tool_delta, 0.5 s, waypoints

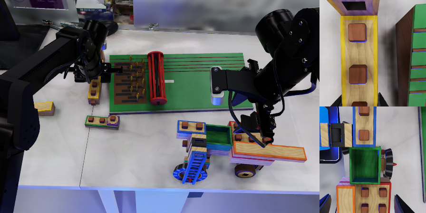R 186 476 314, -28 96 1, 7 1 100, 64. L -162 672 564, -2 93 36, 100 1 3, 31. Camera 700, 4 82 57, 100 -5 0

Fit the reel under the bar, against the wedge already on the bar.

R501500499500500500501 L482526430499502500469
